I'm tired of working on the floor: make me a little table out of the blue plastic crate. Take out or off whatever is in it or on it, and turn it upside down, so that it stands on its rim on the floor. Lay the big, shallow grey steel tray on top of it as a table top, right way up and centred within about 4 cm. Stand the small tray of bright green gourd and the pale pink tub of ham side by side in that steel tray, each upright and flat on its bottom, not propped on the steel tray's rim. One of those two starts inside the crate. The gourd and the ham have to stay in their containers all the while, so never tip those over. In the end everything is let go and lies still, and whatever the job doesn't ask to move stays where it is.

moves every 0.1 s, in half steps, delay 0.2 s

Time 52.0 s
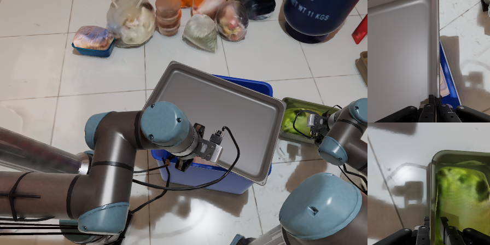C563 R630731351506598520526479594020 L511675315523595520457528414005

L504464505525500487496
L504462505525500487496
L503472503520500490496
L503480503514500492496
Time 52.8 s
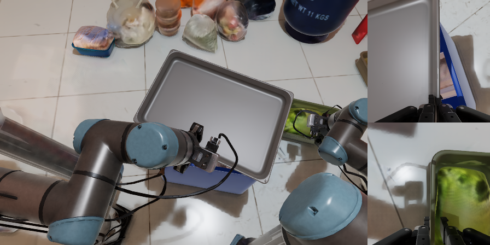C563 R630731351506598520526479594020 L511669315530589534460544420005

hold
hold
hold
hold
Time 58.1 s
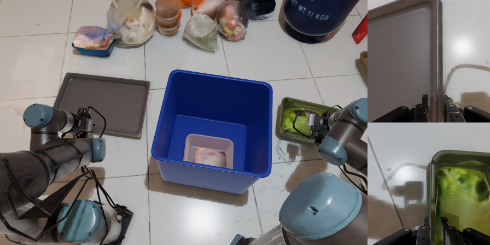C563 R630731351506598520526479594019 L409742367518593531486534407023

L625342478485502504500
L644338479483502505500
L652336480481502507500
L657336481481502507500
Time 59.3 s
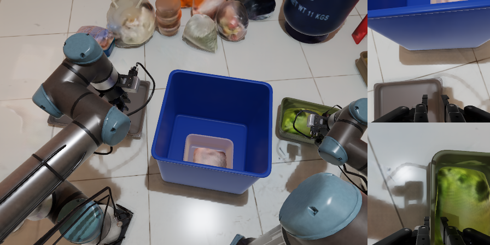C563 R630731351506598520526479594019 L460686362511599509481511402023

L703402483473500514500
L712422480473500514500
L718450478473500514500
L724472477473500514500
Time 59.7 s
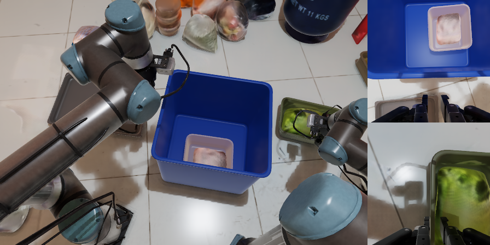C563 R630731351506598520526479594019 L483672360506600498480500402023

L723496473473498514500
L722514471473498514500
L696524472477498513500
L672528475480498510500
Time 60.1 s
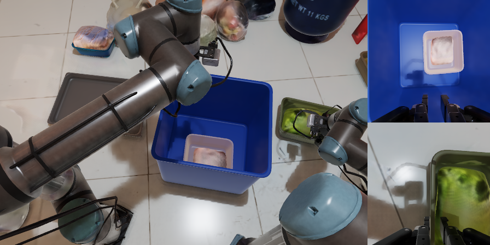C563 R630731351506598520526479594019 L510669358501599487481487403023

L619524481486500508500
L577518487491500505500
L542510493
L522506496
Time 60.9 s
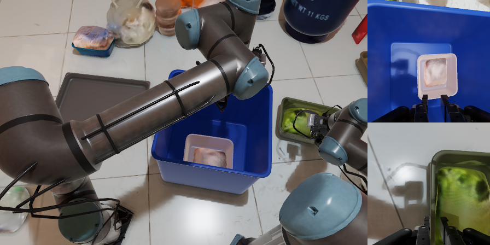C563 R630731351506598520526479594019 L531672355496597478482478404023

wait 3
L496526501
L496552501
L495596504500498500500
L493628504500496500500
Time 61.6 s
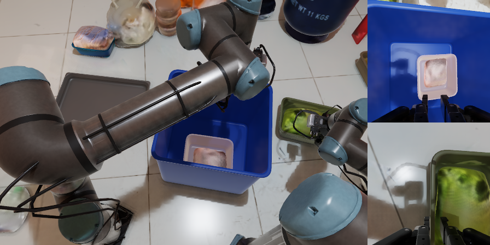C563 R630731351506598520526479594019 L532674355496597478482478404023

L491652505
L491668505
L493672504501496502500
L492672502
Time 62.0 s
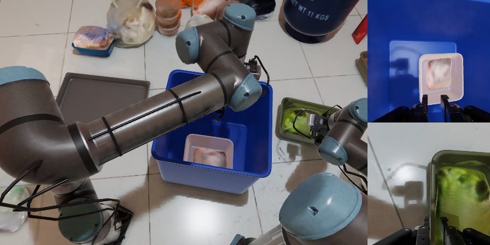C563 R630731351506598520526479594019 L531689355496597478483478404023

L494668502
L494662502
L494648502
L496634501
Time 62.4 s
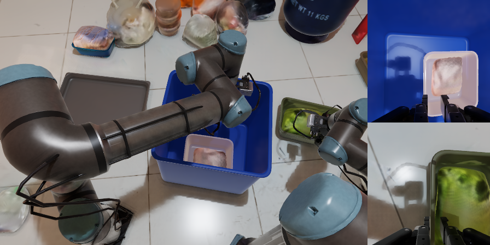C563 R630731351506598520526479594019 L531709355496597478484478404023

L496598501
L496564501
L496538501
L496520501
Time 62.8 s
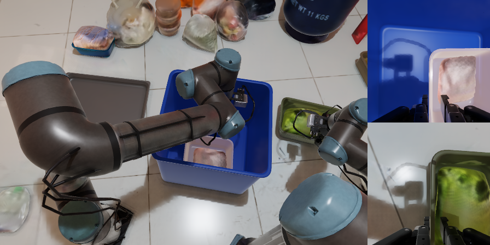C563 R630731351506598520526479594019 L531724355496597478484478404023

L496510501
L496506501
L498504501
hold
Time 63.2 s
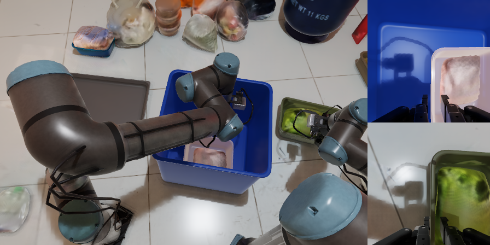C563 R630731351506598520526479594019 L530726355496597478485478404023

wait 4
L501520496
L502542491498498499500
L501556487
L502564485
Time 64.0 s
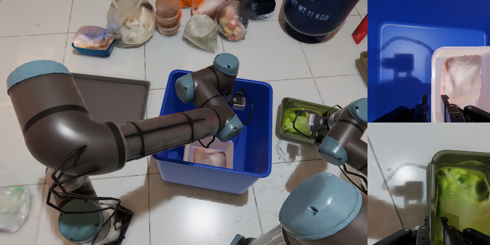C563 R630731351506598520526479594019 L530727355496598478485478404023

L501562483
L500560484
L500556484
L500554484
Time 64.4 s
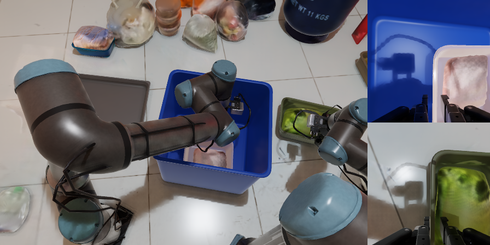C563 R630731351506598520526479594019 L530735354497597477485477404023

L501540487
L499526490
L500514494
L501506496
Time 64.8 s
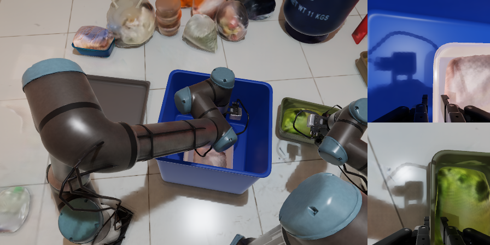C563 R630731351506598520526479594019 L530741352497597477485477404023

L501502496500502500478
L501500498500502500478
L501500498500502500478
hold
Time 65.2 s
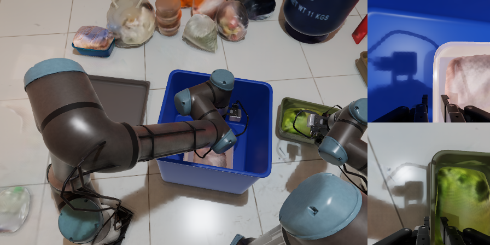C563 R630731351506598520526479594019 L530741352497597477485477404022

L500500500500500500493
L500500500500500500495
L500500500500500500495
L500500500500500500495
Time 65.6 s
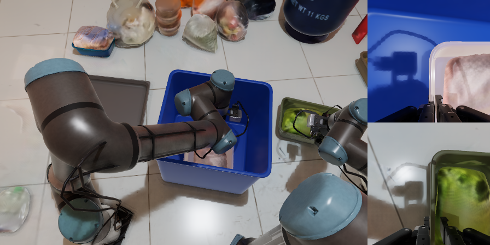C563 R630731351506598520526479594019 L530742352496597477485477404005

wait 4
L500486500
L499474498
L499462498
L502450499
L502458499
L502470499
L502480499
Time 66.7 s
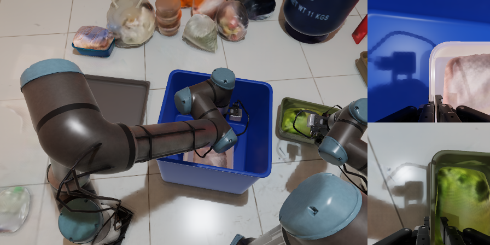C563 R630731351506598520526479594019 L529738351496597477485477404005

L502488501
L504492501
L504494501
L502494501
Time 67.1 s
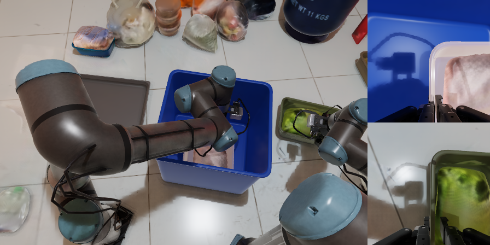C563 R630731351506598520526479594019 L529736351496597477485477404005

L502496501
hold
hold
hold
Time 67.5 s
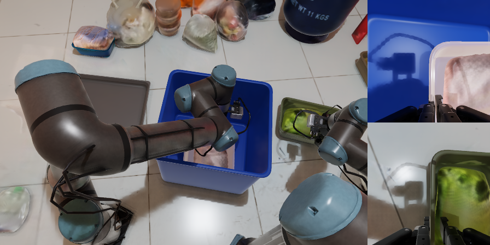C563 R630731351506598520526479594019 L530735351496597477485477404005

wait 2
L499474498
L499446498
L499404498
L500372500
L500350500
L500336500
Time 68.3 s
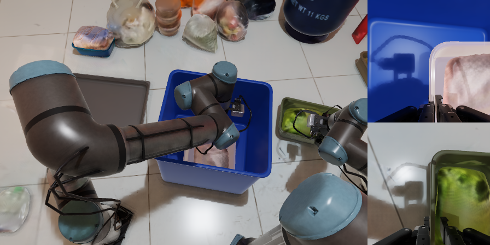C563 R630731351506598520526479594019 L530728351496597477485477404005

L499330498
L498328499
L498326499
L498326499
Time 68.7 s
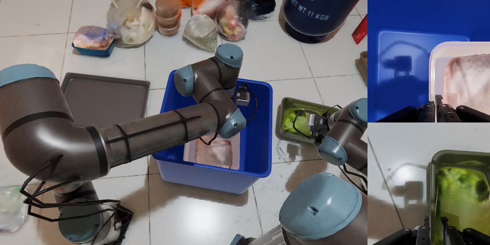C563 R630731351506598520526479594019 L530708351496597477485477404005

L498324499
L498324499
L496324499
L494324500
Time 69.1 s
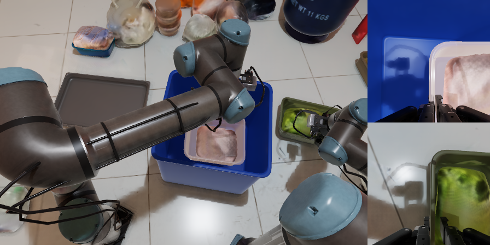C563 R630731351506598520526479594019 L530687351496597477485477404005

L451344501
L410364504498500499495
L361396510
L327422511495500497495
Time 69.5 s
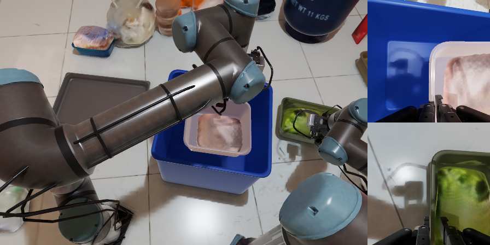C563 R630731351506598520526479594019 L527667351496597477485477404005

L304444513495500497495
L292460513493502498495
L283476513493502498495
L281486511493502498495
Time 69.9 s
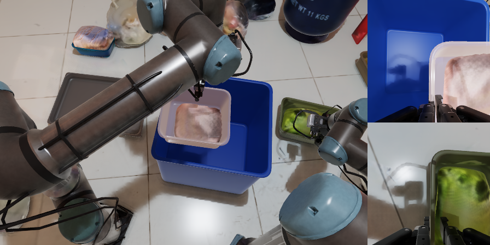C563 R630731351506598520526479594019 L507658353498597476485475404005

L280508509493500498495
L282526509
L292558506
L304586503
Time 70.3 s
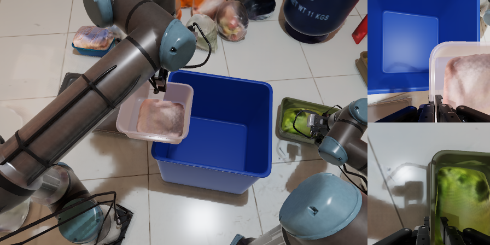C563 R630731351506598520526479594019 L480656355499596473484473405005

L325620497
L342646492502500501495
L364670488
L381686483505498503495
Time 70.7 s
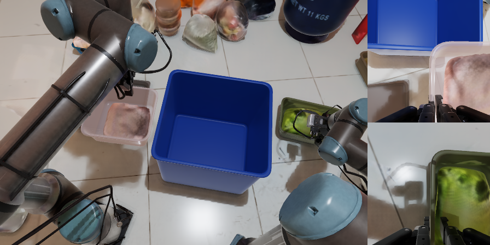C563 R630731351506598520526479594019 L458667356499596472484472405005

L399696480
L411704477505498503495
L420708475505498503495
L427710475505498503495
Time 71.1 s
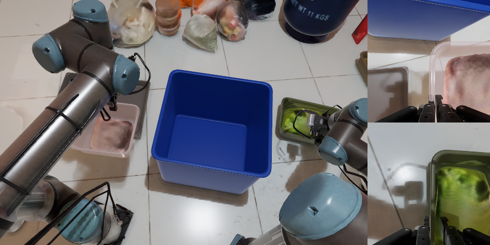C563 R630731351506598520526479594019 L444689354498597474485474405005

L432710473505498503495
L436710472505496503495
L449694475
L459674478
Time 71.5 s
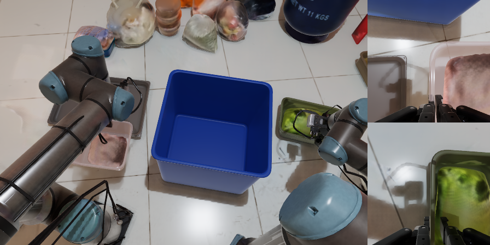C563 R630731351506598520526479594019 L436714352498597476486476404005

L472640483
L482612488
L490584493
L493566496
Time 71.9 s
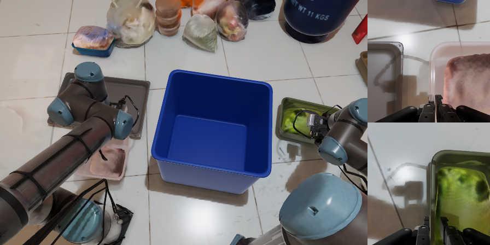C563 R630731351506598520526479594019 L431734349498597477487477403005

L495544497501500502517
L497528497501500502517
L497516497501500502517
L497510497501500502518
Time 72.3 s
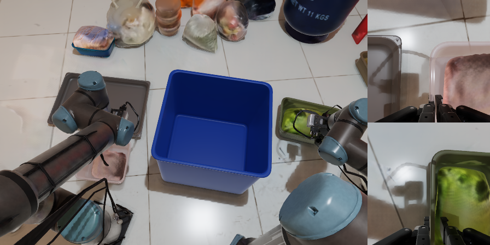C563 R630731351506598520526479594019 L431741349497597478487477403005

L497506497500502500505
L497506497
L498504499
hold
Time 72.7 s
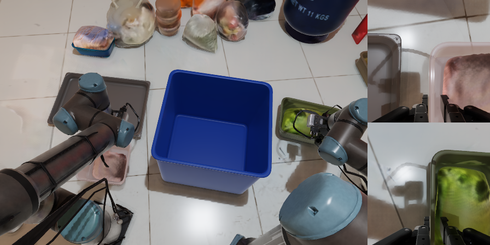C563 R630731351506598520526479594019 L431742349497598478487478403022

hold
hold
hold
hold
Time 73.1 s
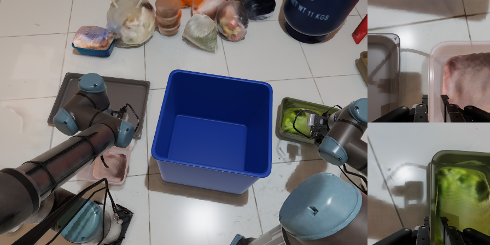C563 R630731351506598520526479594019 L431742349497597478487478403022

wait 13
L502474506
L503448512
L516422527491488505500
L526404542484478509500
R486490508498490509500 L546412560469458515507
R472480518499480517500 L562424572456444521507
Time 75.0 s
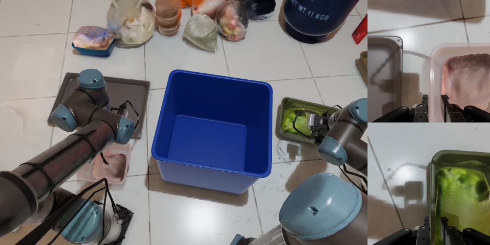C563 R630731351506598520526479594019 L432735351497597476489476404022

R446462536498464532512 L575438583447432525512
R425448552500452544512 L583450589441426527512
R406440566501442554521 L588456594437424528511
R394434573500436560521 L592460599435422528510
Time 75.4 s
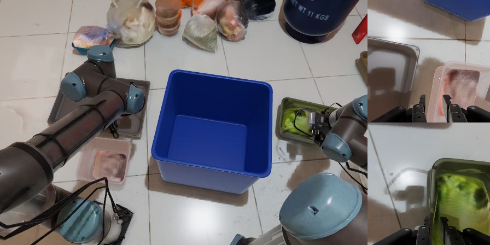C563 R625728354496598519518482597019 L439726360497591458514459410029

R385436580501432564522 L593462603435422528511
R380438583502430566517 L594464607436422530510
R378444582502430568520 L597466610434422531511
R375450581503430570517 L600466611434424531511
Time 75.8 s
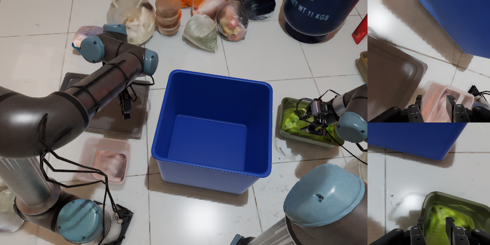C563 R613721363467593513496484599040 L451721372505576436546441433040

R375458572505430571521 L602468611432424531513
R372462563506432573518 L603470608433424533512
R372466546508432573521 L607472601433424533514
R372468534508434574518 L611474592433426535513
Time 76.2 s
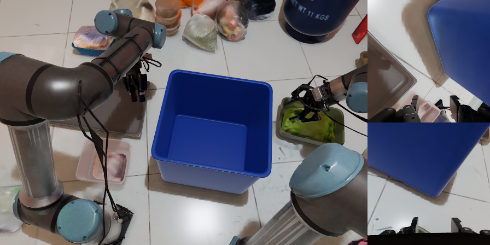C563 R598716372439579500472478594057 L463717385519558421570435469051

R373468515510434572520 L619478569434426537516
R376470502512436571517 L623480547432426538515
R390472493511444563516 L629484508434428539519
R405476487511452555513 L632488475435430541518
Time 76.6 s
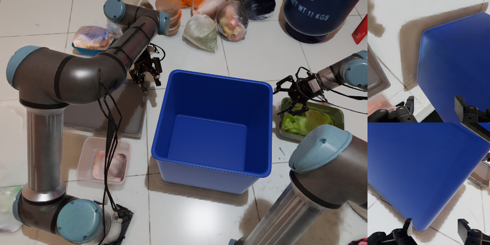C563 R582712375421558482455464582075 L477713395538539416582444511064

R433482490506466538508 L623492449444438538516
R457488493505478524505 L610494432450446535515
R476494496502488514500 L576494445465462524506
R489498497502494506500 L549496461477476515505
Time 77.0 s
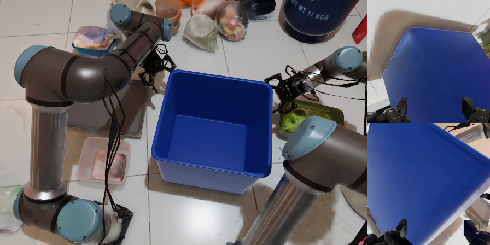C563 R572709374415542469450451572088 L492712392556526421581465546083

R496500499 L527498476488488508500
L513500488495494504500
L505500495
L501500498
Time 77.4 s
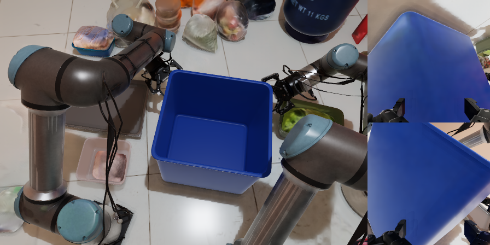C563 R571709373414540467449450570088 L498711387562523425578474557088

hold
hold
hold
hold
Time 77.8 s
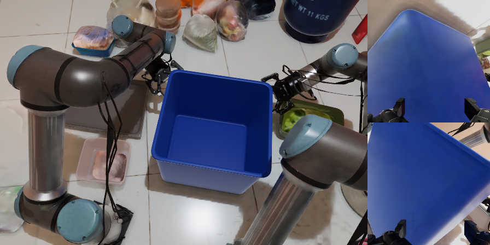C563 R570709374415540466449449570088 L498711387562523425578475557088

hold
R496500499 L502500499
R494500500 L506500498
R489500499 L510500497
R485498500500502500500 L512502497
R485498500 L514500498
R486498502 L514500498
R486498502 L514500498
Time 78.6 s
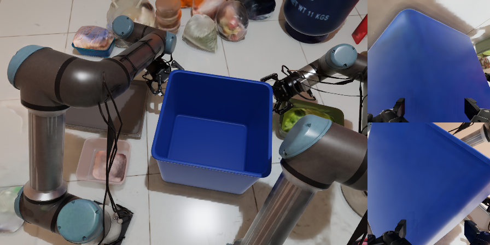C563 R569709374414540467449450570088 L499711387562523425578475557088

R486498502 L514500498
R484498500 L514500498
R484500500501502502500 L514500498
R484500500 L513500496500502500500
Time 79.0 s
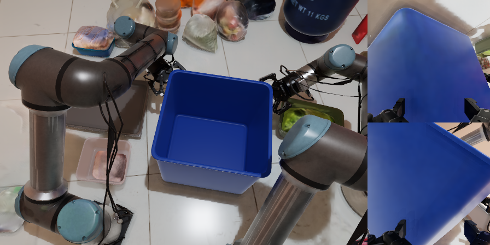C563 R568709374414540467450450570088 L501711386562523425578475557088

R484500500 L513500496
R486498502 L513500496
R488498501 L512500499
R492498500 L510500499
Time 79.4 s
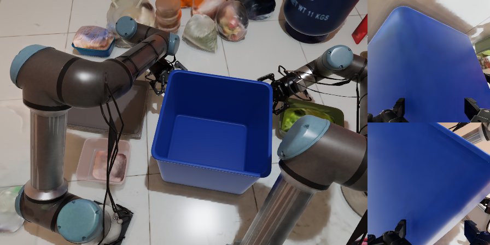C563 R566710374414539468451449571088 L502711386562523425578475557088

R494498500 L506500500
R494498500 L506500500
R494498500 L506500500
R494498500 L504500501
R494498500 L504500501
R494498500 L504500501
R494498500 L504500501
R494498500 L502500501
R494498500
R494498500
R494498500
R494498500
R494498500
R494498500
R494498502 L502500501
R494498502 L502500501
R494498502 L502500501
R494498500 L502500501
R494498500 L503500503
R494498502 L505500503
R496498501 L505500503
R494498502 L505500503
R494498502 L504500501
R494498502 L504500501
R494498500 L504500501
R494498500 L504500501
R494498500 L504500501
R494498502 L504500501
R494498502 L504500501
R490498501 L506500500
R490498501 L506500500
R490492501502500499500 L508494500
R490486501504500499500 L508488500504500499500
R490474501510500499500 L508476500508500498500
R490462501514500498500 L508464500514500498500
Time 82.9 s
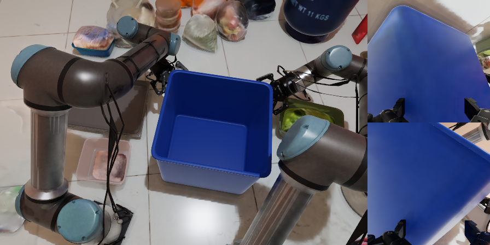C563 R566710374414540468450449570088 L503711386561523424579475556088

R489448499520500497500 L508452500520498497500
R492440500524502497500 L508442500524498495500
R492432500526502497500 L506434500526498495500
R492428500528502496500 L506430500528500494500
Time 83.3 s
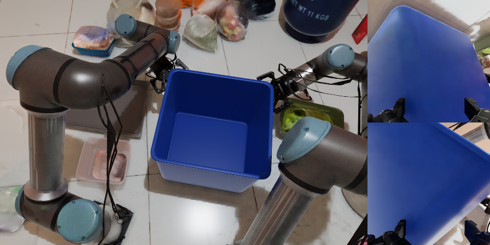C563 R565705374415543470449446567088 L502707386561527426579471554088

R492426500530502496500 L506428500529500494500
R494426500530500496500 L506428500529500494500
R493426498532500495500 L506428500531500493500
R493426498534500495500 L506428500533500493500
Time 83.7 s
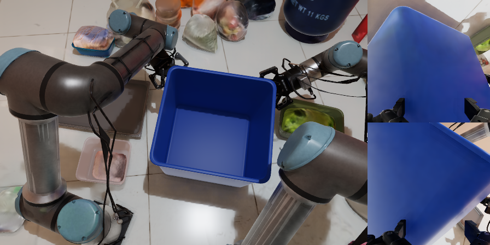C563 R565697374416548476448440561088 L502699386562535430578463550088

R493426498534500497500 L506428500533500493500
R493426498536500496500 L506426500535500492500
R493426498538500496500 L506426498537500492500
R493426498540500495500 L506426498539500491500
